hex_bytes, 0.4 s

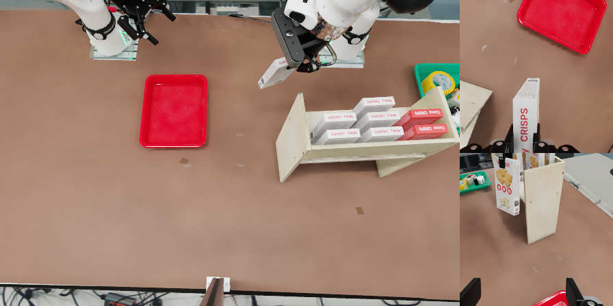R -170 605 552, 69 63 -35, -45 0 -89, 89. L 162 614 464, -19 97 17, -38 -23 90, 22. Camera 1045, 0 95 32, 100 -1 0

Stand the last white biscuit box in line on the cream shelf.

7FD7FF7F88008008000005BC6E17B794674D9FEC38
